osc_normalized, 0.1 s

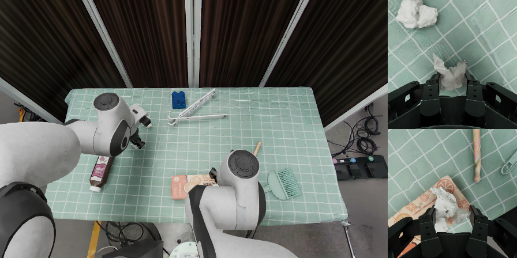R 319 -116 96, 0 0 -100, -55 -83 0, 49. L 491 244 52, -1 0 -100, -62 -78 1, 33. Camera 200 -11 881, 40 2 -92, 4 -100 0

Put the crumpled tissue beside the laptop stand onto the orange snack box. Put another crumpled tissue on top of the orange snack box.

[-0.008, -0.008, -0.015, 0.000, 0.000, 0.000, 0.01, 0.000, 0.000, 0.000, 0.000, 0.000, 0.000, 0.37]
